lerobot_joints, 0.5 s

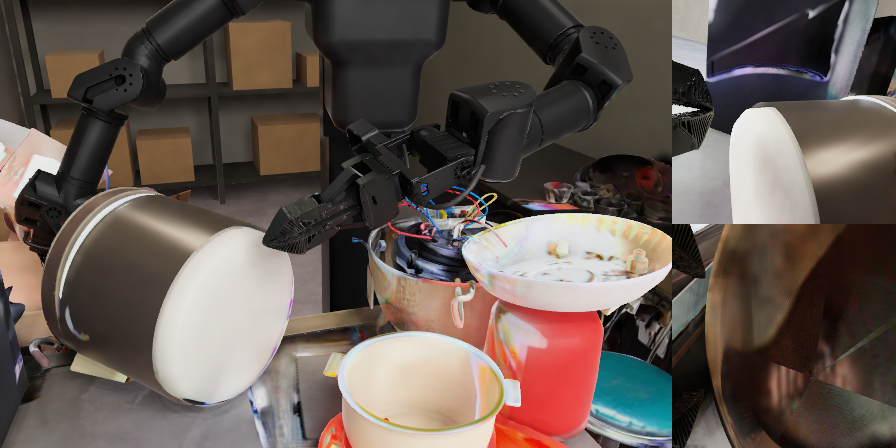R joints -4 -56 68 -32 -73 -58 53, 276 -469 9, 59 60 -54, 72 -69 2, 95. L joints -61 18 -81 -78 -20 -13 -15, 480 -237 257, 21 -91 -35, -30 28 -91, 0. Camera 1135 -258 546, -91 14 -38, 15 99 0
{"right_j1.pos": -3.9, "right_j2.pos": -55.8, "right_j3.pos": 67.5, "right_j4.pos": -31.8, "right_j5.pos": -73.4, "right_j6.pos": -58.4, "right_j7.pos": 52.6, "right_grip.pos": 100, "left_j1.pos": -61.2, "left_j2.pos": 17.9, "left_j3.pos": -81.4, "left_j4.pos": -78.4, "left_j5.pos": -19.9, "left_j6.pos": -13.1, "left_j7.pos": -15.3, "left_grip.pos": 0}

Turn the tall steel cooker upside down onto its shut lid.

{"right_j1.pos": -4.7, "right_j2.pos": -52.8, "right_j3.pos": 65.4, "right_j4.pos": -27.0, "right_j5.pos": -75.4, "right_j6.pos": -61.7, "right_j7.pos": 57.7, "right_grip.pos": 99, "left_j1.pos": -60.0, "left_j2.pos": 19.3, "left_j3.pos": -81.4, "left_j4.pos": -78.9, "left_j5.pos": -21.0, "left_j6.pos": -11.5, "left_j7.pos": -14.2, "left_grip.pos": 0}
